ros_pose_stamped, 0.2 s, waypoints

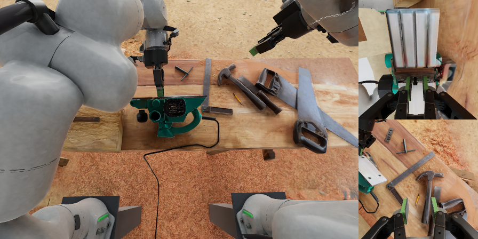R 512 -270 273, 30 33 -90, 73 -68 0, 45. L 444 59 97, -86 -4 -51, 51 -5 -86, 24. Camera 68 5 694, 40 -3 -91, -2 -100 2
right_pose: {position: {x: 0.5120, y: -0.2697, z: 0.2731}, orientation: {x: -0.893, y: -0.388, z: -0.207, w: 0.092}}
right_gripper: {position: 0.0454}
left_pose: {position: {x: 0.4438, y: 0.0593, z: 0.0965}, orientation: {x: -0.621, y: -0.607, z: 0.371, w: 0.329}}
left_gripper: {position: 0.0241}

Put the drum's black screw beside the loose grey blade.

right_pose: {position: {x: 0.5119, y: -0.2697, z: 0.2733}, orientation: {x: -0.893, y: -0.388, z: -0.207, w: 0.092}}
right_gripper: {position: 0.0447}
left_pose: {position: {x: 0.4421, y: 0.0566, z: 0.0993}, orientation: {x: -0.624, y: -0.604, z: 0.368, w: 0.332}}
left_gripper: {position: 0.0244}
